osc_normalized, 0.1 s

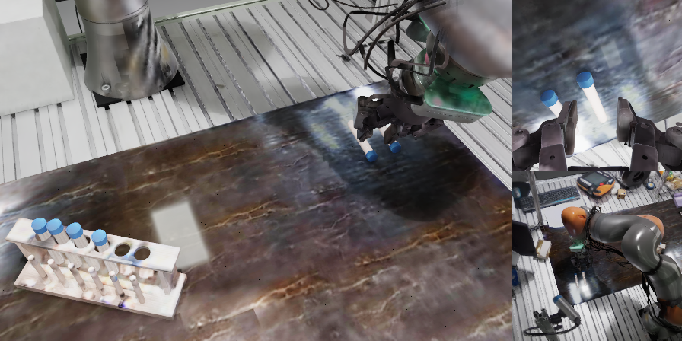R 442 327 66, -40 -3 -91, -40 -89 20, 39. Camera 866 -88 607, -60 27 -75, 41 91 0

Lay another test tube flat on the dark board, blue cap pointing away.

[0.000, -0.018, 0.032, -0.087, -0.030, -0.083, 0.02]
